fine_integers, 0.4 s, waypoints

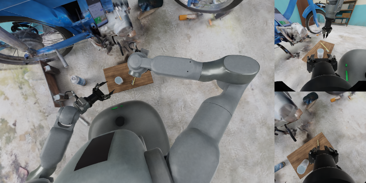R 406 -222 267, 17 -13 -98, -57 -82 1, 25. L 338 8 285, 40 -71 -58, -87 -50 0, 72. Camera 206 -139 1079, 6 -2 -100, -26 -97 0
40571,-22215,26671,29142,-9148,3117,2549,33781,824,28489,21105,-12237,10915,7156

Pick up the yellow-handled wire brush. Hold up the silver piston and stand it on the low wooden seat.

40437,-22556,27678,29161,-9182,3078,2628,33389,1507,29309,21113,-12238,10932,7168
